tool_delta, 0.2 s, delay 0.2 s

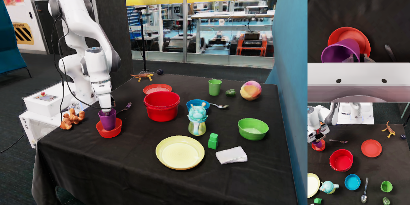R -245 449 799, 4 99 -12, -33 12 94, 4. Camera 541, -3 46 89, 100 6 0

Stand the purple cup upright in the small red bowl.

R500501514501500500496
